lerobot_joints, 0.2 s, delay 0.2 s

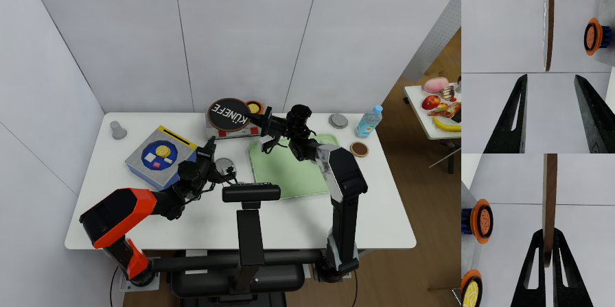R joints 21 117 -73 -46 49 -90, 437 -37 233, 36 93 -1, 1 0 100, 5. L joints -52 92 -37 -59 31 91, 325 80 235, 94 -33 -1, -2 -1 -100, 40. Camera -169 40 955, 53 -2 -85, -1 -100 1
{"right_j1.pos": 21.3, "right_j2.pos": 117.3, "right_j3.pos": -72.7, "right_j4.pos": -46.0, "right_j5.pos": 48.6, "right_j6.pos": -90.0, "right_grip.pos": 6, "left_j1.pos": -51.6, "left_j2.pos": 91.8, "left_j3.pos": -36.5, "left_j4.pos": -58.7, "left_j5.pos": 30.9, "left_j6.pos": 91.1, "left_grip.pos": 42}

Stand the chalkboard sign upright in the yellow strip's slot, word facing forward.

{"right_j1.pos": 21.3, "right_j2.pos": 117.3, "right_j3.pos": -72.7, "right_j4.pos": -46.0, "right_j5.pos": 48.6, "right_j6.pos": -90.0, "right_grip.pos": 0, "left_j1.pos": -51.2, "left_j2.pos": 94.6, "left_j3.pos": -39.4, "left_j4.pos": -58.7, "left_j5.pos": 29.7, "left_j6.pos": 92.1, "left_grip.pos": 41}
